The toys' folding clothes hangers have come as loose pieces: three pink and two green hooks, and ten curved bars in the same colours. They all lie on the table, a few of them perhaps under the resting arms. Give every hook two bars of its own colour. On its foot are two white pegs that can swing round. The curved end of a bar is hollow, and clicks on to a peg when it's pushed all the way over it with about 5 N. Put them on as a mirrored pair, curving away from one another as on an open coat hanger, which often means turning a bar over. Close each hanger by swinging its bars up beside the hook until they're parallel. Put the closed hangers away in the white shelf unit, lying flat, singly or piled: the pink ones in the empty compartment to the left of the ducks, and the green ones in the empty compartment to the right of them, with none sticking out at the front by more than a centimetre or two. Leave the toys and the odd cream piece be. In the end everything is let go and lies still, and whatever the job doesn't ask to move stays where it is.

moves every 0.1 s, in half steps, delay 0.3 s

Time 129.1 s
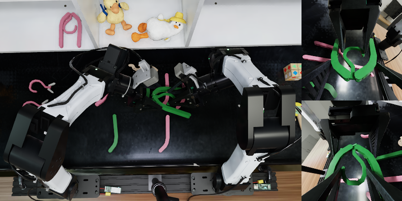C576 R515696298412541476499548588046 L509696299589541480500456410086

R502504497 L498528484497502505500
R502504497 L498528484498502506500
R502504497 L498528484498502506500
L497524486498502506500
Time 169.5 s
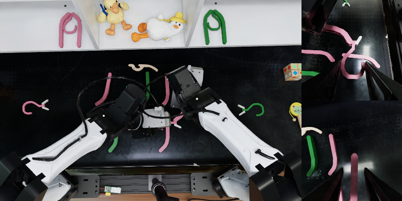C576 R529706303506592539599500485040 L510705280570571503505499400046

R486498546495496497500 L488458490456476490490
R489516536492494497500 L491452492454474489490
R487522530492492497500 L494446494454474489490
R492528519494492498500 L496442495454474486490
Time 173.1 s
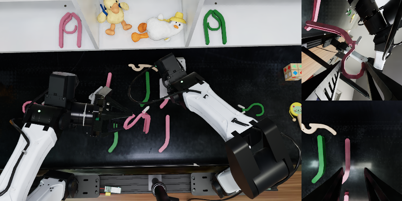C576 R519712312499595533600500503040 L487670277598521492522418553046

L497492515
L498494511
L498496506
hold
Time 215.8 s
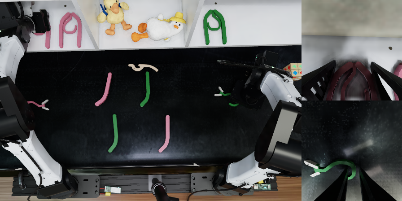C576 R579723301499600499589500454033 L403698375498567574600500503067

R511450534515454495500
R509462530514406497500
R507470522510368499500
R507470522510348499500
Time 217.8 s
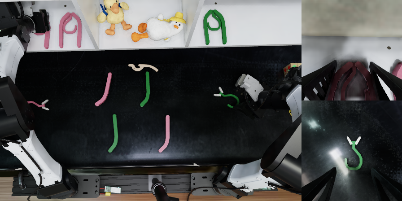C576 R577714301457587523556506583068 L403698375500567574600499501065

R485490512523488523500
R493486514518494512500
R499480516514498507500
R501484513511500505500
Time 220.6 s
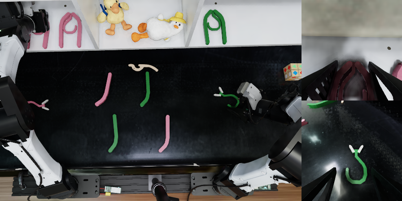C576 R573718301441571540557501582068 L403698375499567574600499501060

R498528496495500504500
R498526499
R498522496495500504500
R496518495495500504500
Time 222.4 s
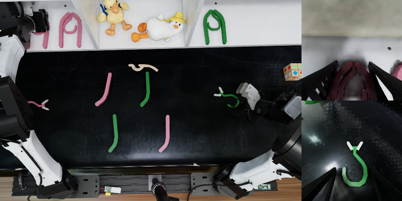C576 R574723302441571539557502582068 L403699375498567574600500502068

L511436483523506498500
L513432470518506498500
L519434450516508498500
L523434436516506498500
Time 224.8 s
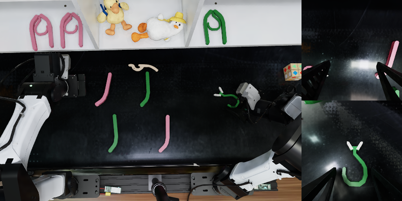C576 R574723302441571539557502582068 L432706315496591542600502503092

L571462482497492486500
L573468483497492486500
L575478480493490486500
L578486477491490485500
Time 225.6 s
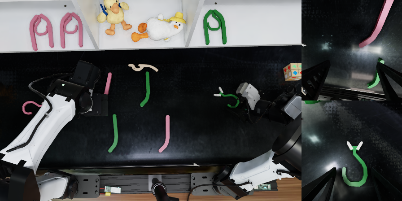C576 R574723302441571539557502582068 L449711293493599508600507504092

L571488494484488477500
L569486497484490477500
L565486500482490476500
L561484502480490475500
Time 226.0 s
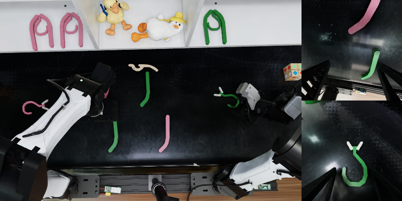C576 R574723302441571539557502582068 L456714286491599492599509506092

L557484504480492475500
L557484509480492475500
L554484509487492477500
L553486511493492478500
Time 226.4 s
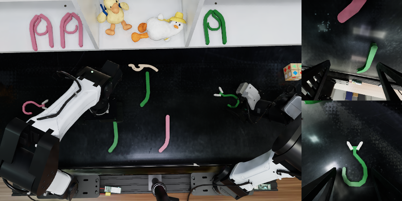C576 R574723302441571539557502582068 L460715283492596475599510508092

L550486511500494478500
L549488513504494479500
L543486514509494479500
L539484516509494479500
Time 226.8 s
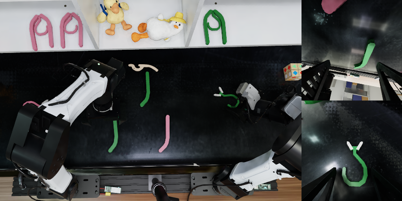C576 R574723302441571539557502582068 L462717281494593463599510508092

L537484517509494482500
L537484517509494482500
L537484517509494482500
L537482517509494482500
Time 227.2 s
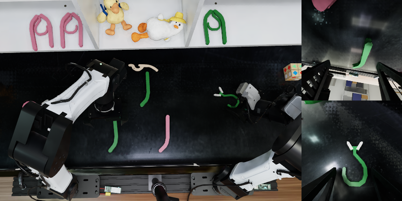C576 R574723302441571539557502582068 L464717281495592462599509508092

L532482514508496484500
L523484513508498488500
L513486509505498492500
L507488507506500494500
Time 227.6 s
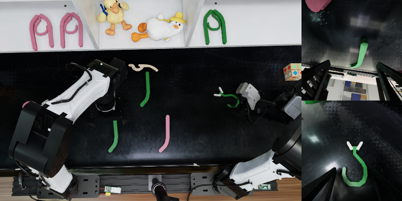C576 R574723302441571539557502582068 L466717281498593462599506510092

L502492504
hold
hold
hold
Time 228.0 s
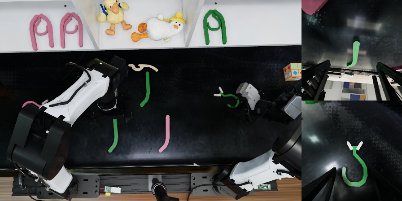C576 R574723302441571539557502582068 L468715282503594465599501511092

hold
L499514504499500502460
L500524507499500502460
L498530506499500502470
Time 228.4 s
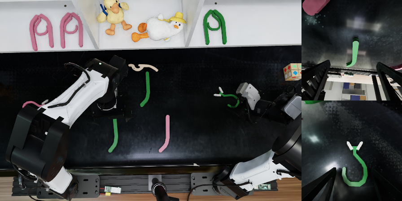C576 R574723302441571539557502582068 L468715283504594465599500511092

L497536501495500504488
L495538497491500506494
L493538493488500507500
L493534493491500506500
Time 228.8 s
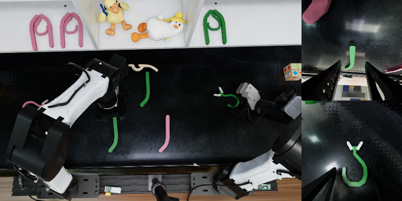C576 R574723302441571539557502582068 L470716285505595469599498511047

L495532497492500504500
L495532497492500504500
L493534496491500506500
L493528496492500504500
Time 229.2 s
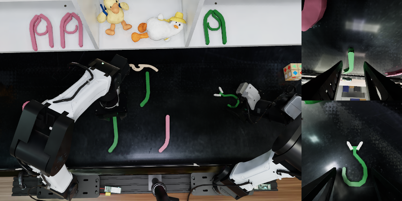C576 R574723302441571539557502582068 L470719286505595469599498511041

L493522493492500504500
L493518493492500504500
L493518493492500504500
L493518493492500504500
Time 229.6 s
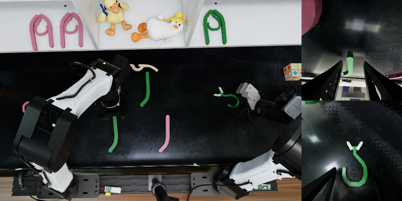C576 R574723302441571539557502582068 L471721287505595468599499511041

L493516493492500504500
L494512494495500504500
L495506497
L497502498
L497502498
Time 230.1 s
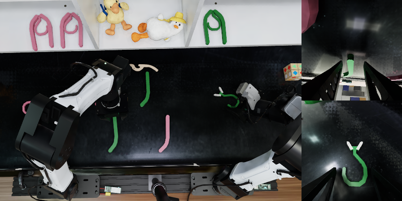C576 R574723302441571539557502582068 L470723286504594466599500511041

L497502498
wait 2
R500500500500500500460 L498502499500502500460
R500500500500498500460 L498502499500502500460
R500500500500498500460 L498500499500500500485
R500500500500500500460 L498502499500500500490
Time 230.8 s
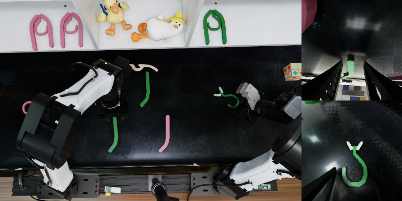C576 R574723302441571539557502582058 L470723286504594466599500511029

R500500500501500498460 L499500497500500500490
R499500497500500500460 L499500497500500500490
hold
hold
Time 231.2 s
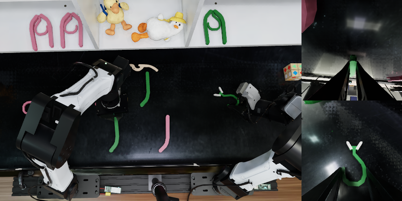C576 R574723302441571539557502582046 L470723286504594466599500511011

R498476499 L499476497
R498452499 L499452497
R477442499504502498490 L495448504500486500490
R461440505509506494490 L501448524509472497490
R435454493504510498490 L497454529512460496490
R414470482495514504490 L491456528509450497490
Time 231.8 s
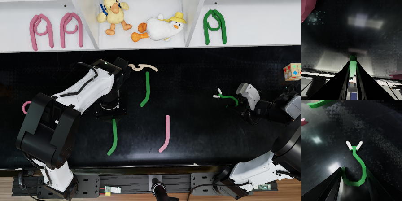C576 R573720301440570538557505582046 L469722283501592461599503511011

R410478477493516507490 L491460525508448496490
R413482476491518506490 L490464519505446496490
R416488476488520507490 L487468516503446495490
R418492475488522507490 L487470513503446495490
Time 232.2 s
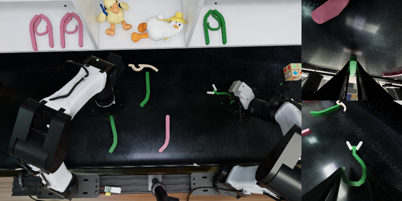C576 R563712301444570543558497581046 L467717286506593465596504527011

R419496473486524507490 L485474512503446495490
R421498474486524507490 L485474512502446497490
R424502477487526506490 L485476512501446496490
R427504476485528505490 L485476512502446497490
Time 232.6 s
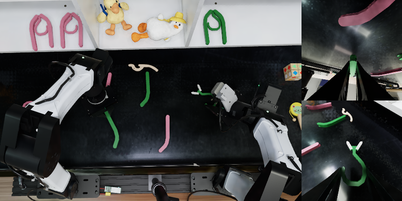C576 R549709299445569546561495579046 L463714288515594469586503550011

R432506477485530505490 L485478512503446495490
R437506480486530503490 L483478511503446495490
R440508482487532501490 L482478512501446496490
R441510485491532499490 L482478512501446496490
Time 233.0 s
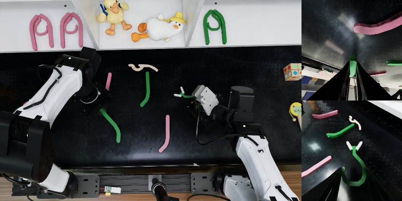C576 R533707296445569548564497577046 L460713290521594474571503570011

R444508487494534498490 L484478513501446496490
R447508489494534498490 L482478512502446497490
R448508492494536498490 L482480512502446497490
R446504498497536498490 L481480511501446496490
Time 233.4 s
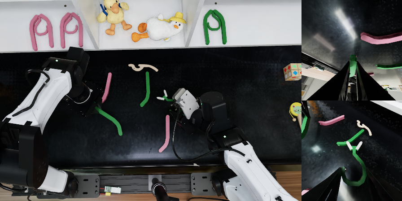C576 R519706292447570548567500574046 L456712292527594480551503586011

R443490506503534499490 L481482511501446496490
R440476515506534502490 L480482513502446494490
R446474517508532503490 L481482511502446494490
R450476518507532504490 L481480511501446496490
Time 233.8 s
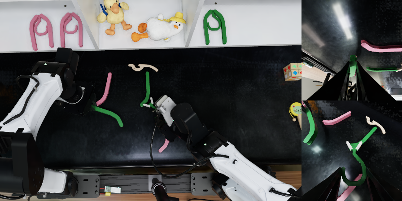C576 R507709287452574547572502569046 L452711294530595488528503596011

R460478517508530505490 L482482512501446496490
R466478516508528505490 L481482514501446496490
R473478516508526505490 L481484511501446496490
R474478514508524505490 L482484510501446496490
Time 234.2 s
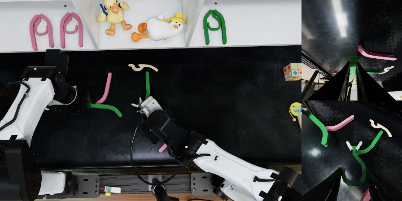C576 R497708286458575551578501563046 L449710296532595497504502600011

R480480513508522503490 L484484506502452497490
R483482511506518502490 L484484506502460497490
R486482510506516502490 L484486506502474497490
R485482509508512503490 L483488508501482498490
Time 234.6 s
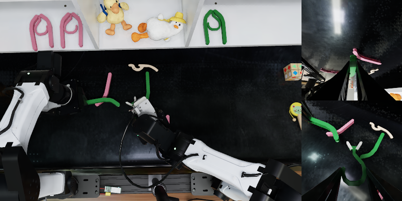C576 R491707286461574555583501556046 L446709298531595505479502598011

R483482508508510503490 L492488504501490498490
R483484508506508502490 L499488502503494499490
R487482508506508502490 L501488503504494498490
R493484510506508502490 L501488503504496498490
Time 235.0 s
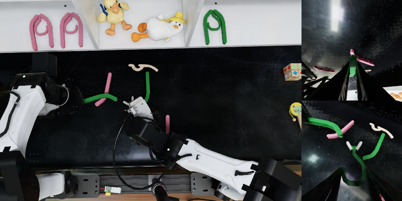C576 R489707286464574557585501553046 L444709298531595508468503595011

R496486509506506502490 L502488501
R497486508506506502490 L501488503
R497486508506506502490 L501488503
R497486508506506502490 L501488503
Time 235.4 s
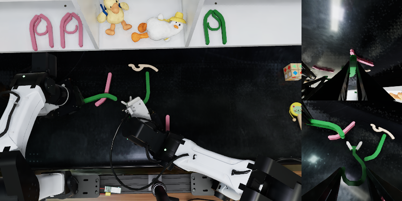C576 R487707286464574557585501552046 L443709298531595508467503594011

R497488508506504502490 L502488501
R498492506 L502490501
R501496503 L502494501
R499496502
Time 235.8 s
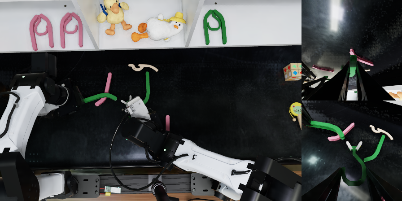C576 R487706286465573559586500551046 L443708298531595509466502594011

R497496501
R497496501
hold
hold
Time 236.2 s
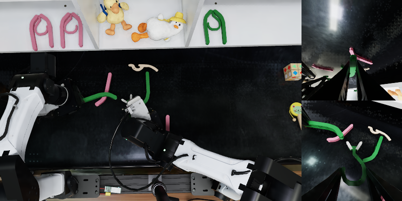C576 R487705287466572560587499550046 L444707299532594510466501594011

hold
L505502503501502498490
L509504504501504496490
L511504502
L515506503501508496490
L517508504499510494490
L515510503498508496490
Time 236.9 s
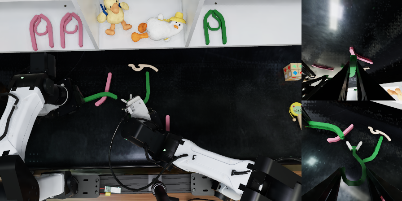C576 R487705287466572560586499550046 L444707299533594510466502594011

L513510502499508497490
L511508502498506499490
L508508503498506499490
L507508500498506499490
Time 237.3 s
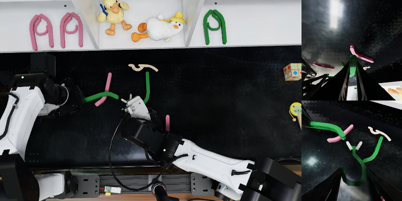C576 R487705287465572560586499550046 L445707299535593510466502594011

L507508500498506499490
L506506502
L506504502
L503502502
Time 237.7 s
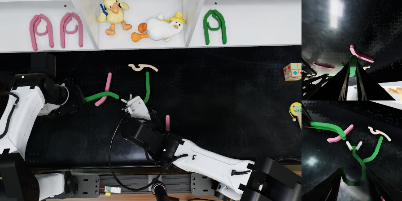C576 R487705287465572560586499550046 L445707299536593510467503594011

L502500504
hold
hold
hold
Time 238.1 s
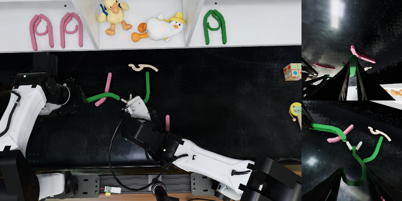C576 R487705287465572560586499550046 L446708299536593509469503595011

hold
L508498498502504501490
L518498498502508501490
L522498495500510500490
L522498495500510500490
R487490501499498504490 L534496484500510493490
R476478501501496510490 L549492473498512484490
